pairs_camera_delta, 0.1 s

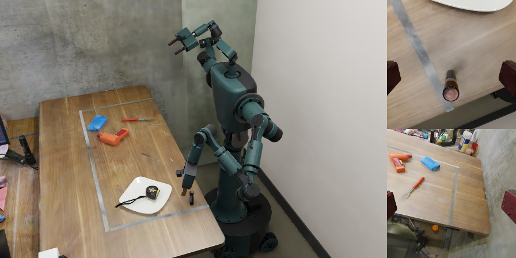R -124 -498 2274, -84 55 0, -45 -69 56, 86. L -37 256 1641, -23 79 57, 11 -56 82, 80. Base. Camera 1248, 0 -83 -56

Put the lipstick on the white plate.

R: position x=+0 y=+0 z=+0 rotation rx=+0.0 ry=+0.0 rz=+0.1 | L: position x=+30 y=-2 z=-2 rotation rx=-0.5 ry=-0.6 rz=-2.1 | base forward=+0 left=+0 turn_left=+0.1
